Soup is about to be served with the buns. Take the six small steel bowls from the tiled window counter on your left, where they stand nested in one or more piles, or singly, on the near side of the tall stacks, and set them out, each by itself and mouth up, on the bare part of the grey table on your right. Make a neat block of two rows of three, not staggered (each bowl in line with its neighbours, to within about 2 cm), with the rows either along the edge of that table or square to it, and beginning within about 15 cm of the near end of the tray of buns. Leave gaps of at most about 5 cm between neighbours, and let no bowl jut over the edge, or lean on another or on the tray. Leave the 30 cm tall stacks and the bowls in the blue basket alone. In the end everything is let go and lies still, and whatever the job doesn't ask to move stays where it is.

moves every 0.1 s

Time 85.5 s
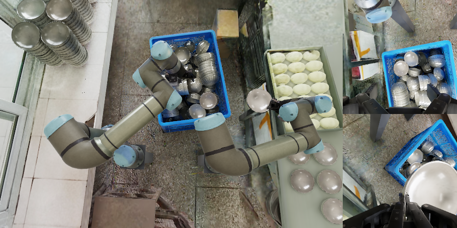C576 R635780324475594522430466563003 L512748353534594498406534504088

R569508464501523500497
R568508461501523500497
R563509455500522500497
R560510452500523500497
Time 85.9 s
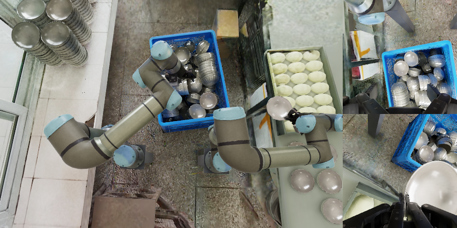C576 R659783308483594529451466580003 L512748353534594498406534504088

R553510445500523500497
R549510441500523500497
R541511434500522500497
R535511431500522500497
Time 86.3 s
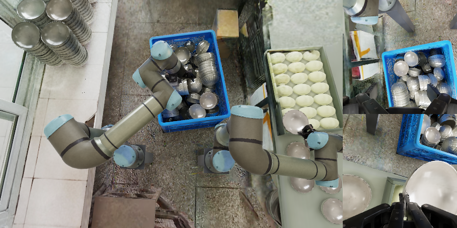C576 R676787286492594533476466591003 L512748353534594498406534504088

R525511428501522500497
R519511426501522500497
R510511424501522500497
R505510424500522500497
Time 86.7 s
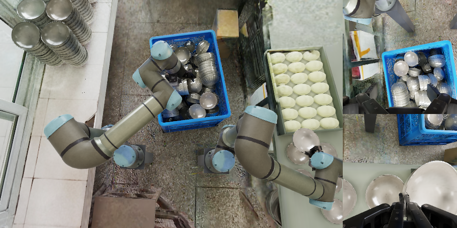C576 R683790258501594534502466594003 L512748353534594498406534504088

R497510424500522500497
R494509424500522500497
R489509423500522500497
R488508424500522500497
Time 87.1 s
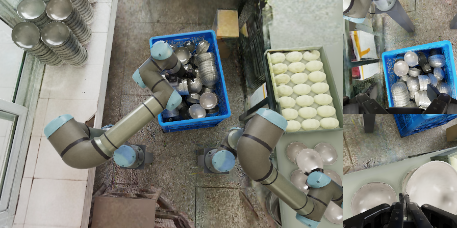C576 R681793234510594533525466591003 L512748353534594498406534504088

R487509424500522500497
R488509424501522500497
R489511424501523500497
R490511424501523500497
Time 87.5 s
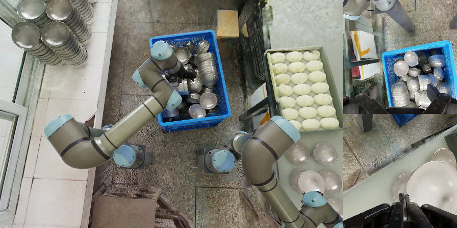C576 R676796205518594529549465580003 L512748353534594498406534504088

R494512428500521500497
R497513431500519500498
R502514442500513500498
R505514451500509499498
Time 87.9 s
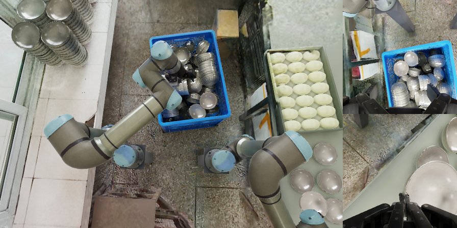C576 R675801178525594524568466565003 L512748353534594498406534504088

R508514466500504499498
R509513475
R506508489
R503503495
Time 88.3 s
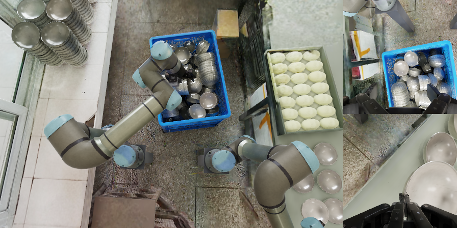C576 R677805170526594523569465563003 L512748353534594498406534504088

hold
hold
R503510498
R505521497
R507533496
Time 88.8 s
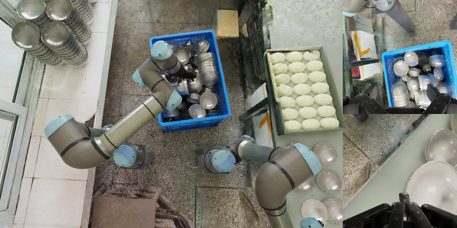C576 R679809169526594522569465563003 L512748353534594498406534504088

R506539497
R504540498
R502538500
R501531502
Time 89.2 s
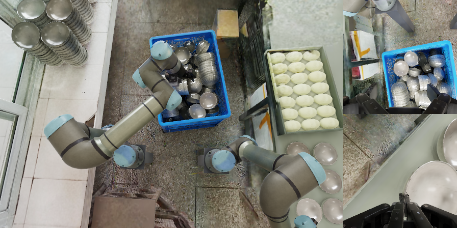C576 R680823168526594522569465563003 L512748353534594498406534504088

R501527502
R500519502
R500514501
R500507501501500500534
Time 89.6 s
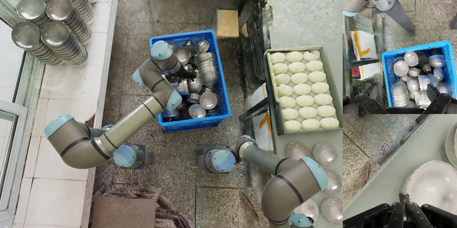C576 R680829168526594523569465563003 L512748353534594498406534504088

R500503501501500500534
R500501502500500500533
R500500501500500500520
R500500501500500500508
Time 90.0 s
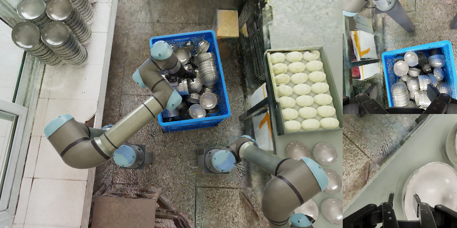C576 R680830168526594523569465563036 L512748353534594498406534504088

hold
hold
hold
R498491497
R495482495
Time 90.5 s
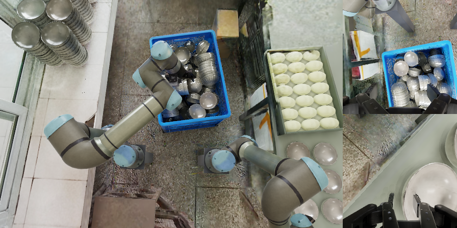C576 R679828168526594523569465563036 L512748353534594498406534504088

R491467492
R489460491
R488456489500500500540
R488457489500500500540
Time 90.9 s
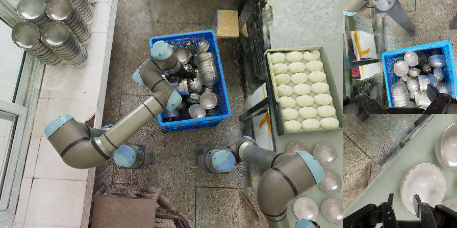C576 R676814164526594523569465563043 L512748353534594498406534504088

R490465491500500501540
R492472493500500501538
R495486496500500500526
R498494498500500500514
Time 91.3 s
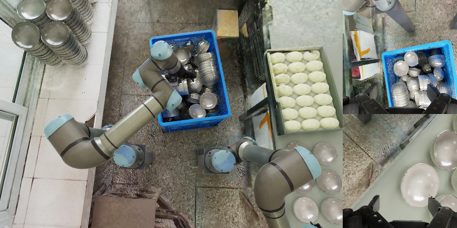C576 R673805162526594523570465563086 L512748353534594498406534504088

hold
hold
hold
hold
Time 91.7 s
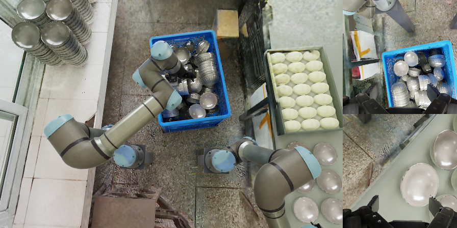C576 R673805162526594523570465563087 L512748353534594498406534504088

hold
hold
hold
hold
